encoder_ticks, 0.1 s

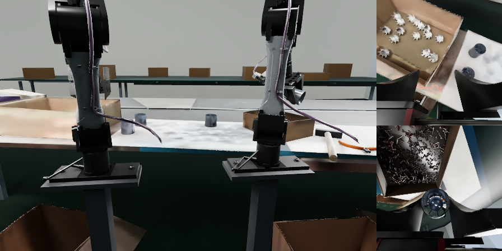R joints -30 92 77 -55 9 -68, 273 -455 149, 22 -31 -93, 55 -74 38, 54. L joints 18 61 37 -3 6 3, 329 320 160, 88 17 -45, 20 -98 0, 83. Camera -565 52 286, 96 -10 -27, -11 -99 0
1711,3090,2921,1424,2153,1277,54,2252,2742,2466,2019,2115,2080,83

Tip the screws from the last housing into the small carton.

1552,3032,2855,1479,1728,1235,43,2252,2742,2466,2019,2115,2080,84
